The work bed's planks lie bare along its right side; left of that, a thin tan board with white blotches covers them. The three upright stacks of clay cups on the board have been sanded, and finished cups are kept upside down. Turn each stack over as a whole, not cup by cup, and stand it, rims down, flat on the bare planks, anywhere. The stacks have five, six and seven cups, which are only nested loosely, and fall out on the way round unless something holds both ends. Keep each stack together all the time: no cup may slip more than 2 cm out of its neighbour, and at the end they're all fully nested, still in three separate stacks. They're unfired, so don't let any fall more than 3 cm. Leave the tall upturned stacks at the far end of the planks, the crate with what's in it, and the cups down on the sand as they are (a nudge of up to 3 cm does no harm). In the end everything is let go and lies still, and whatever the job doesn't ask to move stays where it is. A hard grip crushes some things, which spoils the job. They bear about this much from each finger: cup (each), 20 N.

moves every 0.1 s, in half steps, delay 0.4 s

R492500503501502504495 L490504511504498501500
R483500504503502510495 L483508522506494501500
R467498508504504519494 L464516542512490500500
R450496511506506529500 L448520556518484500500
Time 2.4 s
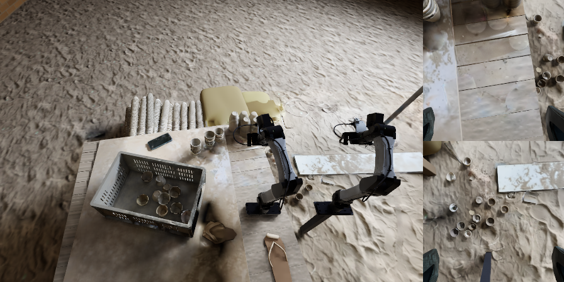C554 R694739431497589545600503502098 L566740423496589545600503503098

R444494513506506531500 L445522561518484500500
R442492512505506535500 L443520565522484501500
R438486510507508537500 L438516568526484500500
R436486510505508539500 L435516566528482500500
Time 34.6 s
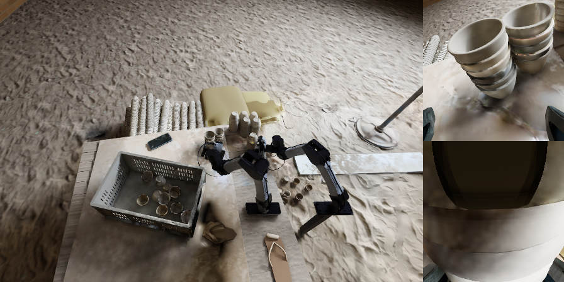C554 R575813467409531528530502595069 L503793449483534592595531506098

L506496501
L504498501
hold
hold
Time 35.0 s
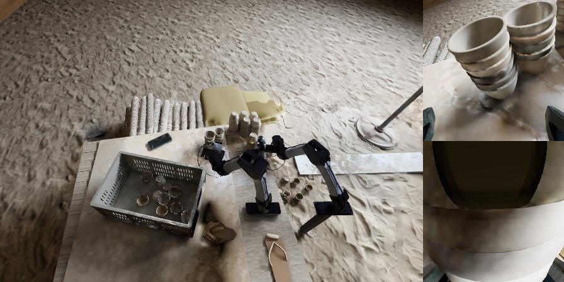C554 R575813467409531528530502595069 L503793449482533593595532507098

hold
hold
R500502498500500500521 L495508509501506494495
R500502498500500500521 L489514521504512486495
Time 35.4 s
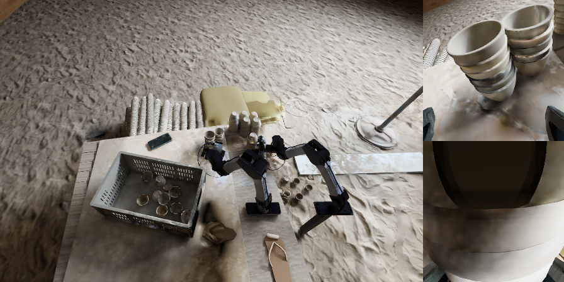C554 R575813467409531528530502595069 L503793449483532593595531506098

R508500497500502500512 L483522536507522477495
R518496498 L480524544508528469495
R540486491 L484524544507532465495
R557484481 L494524544505534460495
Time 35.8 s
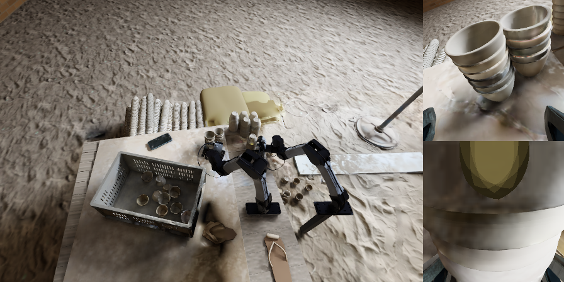C554 R575812466409531527529503596083 L503794450485532594595530505095

R571474481494504499500 L504524543503536460500
R577464486492504501500 L510524544501536460500
R554478491492504501500 L512518528498526469500
R540478489479504505500 L516518528499516478500
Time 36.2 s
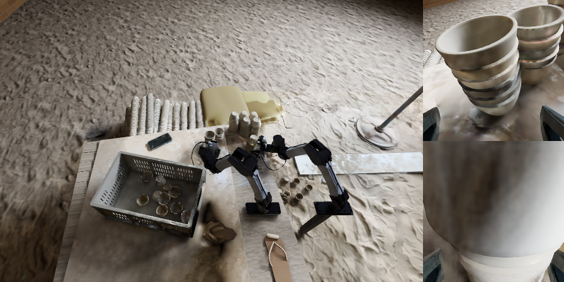C554 R576809464408530526528503596089 L499798458502528596598518493088

R532484484466504510500 L520518533502508484500
R531488482456504510500 L515516536503506490500
R530484488454506510500 L511512536505504495500
R523500493463506505500 L503498525504502499495
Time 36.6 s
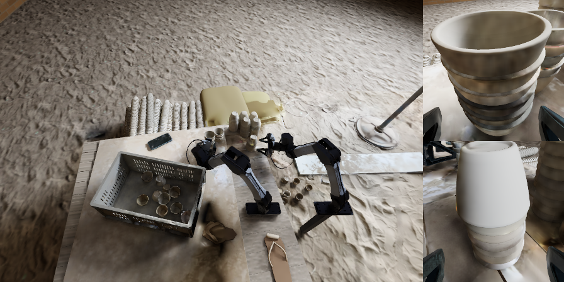C554 R585799463407527526529505596089 L497802464519525595598504480086

R517520492472506498500 L496488516504500503495
R513538492481504493500 L494488511504500503495
R513544494485504492500 L495490509504500503495
R513540496487504492500 L495492509504500503495
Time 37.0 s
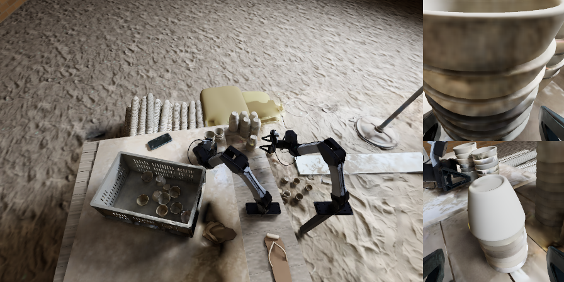C554 R588791462405522523528520594089 L500806468523524594597497477085

R513540496489506492500 L497494508502500502495
R512534498491504493500 L499496506502500502495
R510526501495504495500 L501500504500500502495
R505516507 L499502504500500500495
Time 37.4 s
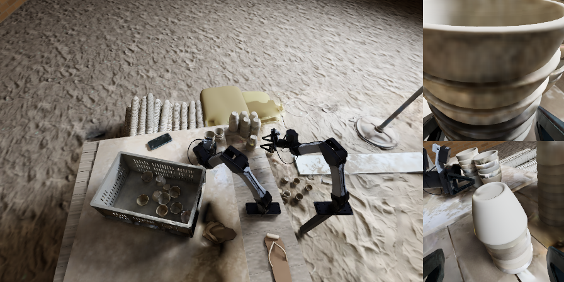C554 R588790462405522522527526593089 L500805469523522595597497477077

R503512506 L498502502500500500495
R501510504
R500510502 L498504500
R500510500
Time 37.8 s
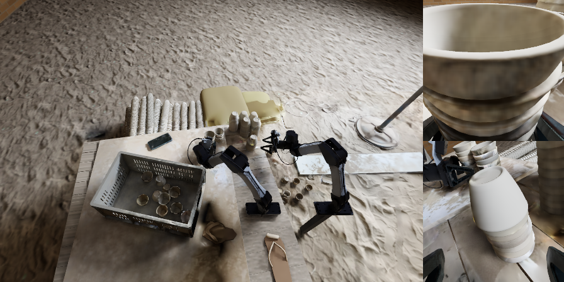C554 R590793461406525521529529591089 L500804470523522595597498477070

R500510500
R507490495488500500500 L495494495
R513470492478502501500 L491486491
R523440481464502501500 L487448476500500502495
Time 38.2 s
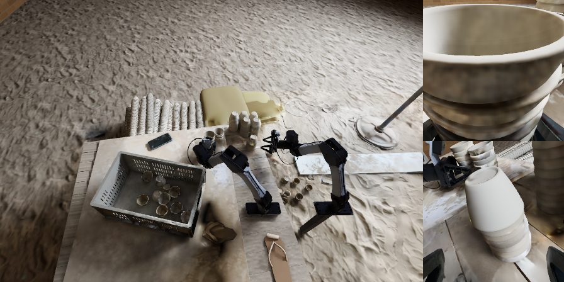C554 R590793461406526523530529591089 L500804470523521595597498476068

R528404471455500504500 L485408462500502502495
R531378462451500507500 L506366454503508504495
R530378454446500509500 L524326455511512512508
R519420462459498507500 L530336472518516517500
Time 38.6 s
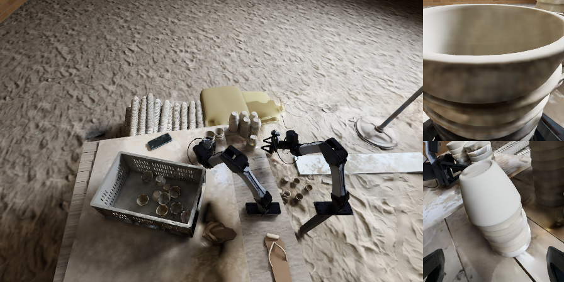C554 R591794461407529522532535588089 L500804470523521595597498476068

R518428458455498506500 L563332482525524522500
R523426453451498507500 L588344488528528520500
R517428462463498507500 L580378489522526515500
R517416464470498510500 L586378493524528517500
